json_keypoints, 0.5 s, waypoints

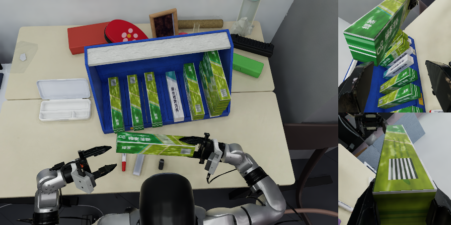R 225 -48 254, 9 98 20, 59 -21 78, 34. L 192 156 263, 40 -90 -15, -60 -13 -79, 59. Camera -12 6 1035, 40 -3 -91, -3 -100 1
{"right": {"points": [214.5, -165.2, 230.2, 208.9, -42.4, 232.9, 240.7, -53.7, 275.0]}, "left": {"points": [143.7, 264.5, 281.3, 168.3, 150.9, 232.0, 215.6, 161.5, 294.1]}}

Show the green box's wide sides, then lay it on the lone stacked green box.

{"right": {"points": [193.5, -140.6, 209.1, 209.1, -25.5, 245.9, 228.8, -46.4, 277.8]}, "left": {"points": [128.8, 266.4, 275.8, 167.3, 157.6, 224.1, 213.5, 173.2, 287.3]}}
